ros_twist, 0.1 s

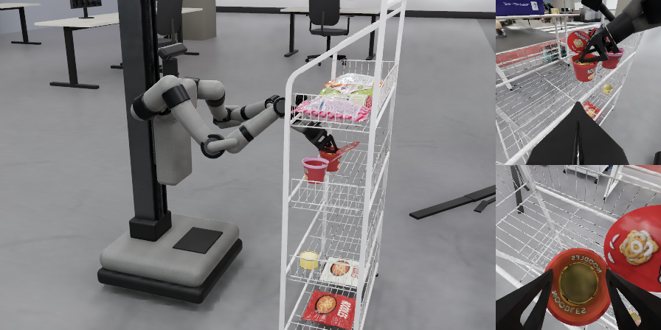R 679 6 -180, 65 39 -65, 51 -86 0, 69. L 548 179 -164, 67 -72 -21, -73 -68 -1, 0. Base. Camera 1009 -1840 427, -32 88 -34, 94 34 0

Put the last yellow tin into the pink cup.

right_twist: {linear: {x: 0.000, y: 0.000, z: 0.000}, angular: {x: 0.00, y: 0.00, z: 0.00}}
right_gripper: {position: 0.077}
left_twist: {linear: {x: 0.000, y: 0.000, z: 0.000}, angular: {x: 0.00, y: 0.00, z: 0.00}}
left_gripper: {position: 0.000}
cmd_vel: {linear: {x: 0.000, y: 0.000}, angular: {z: 0.00}}
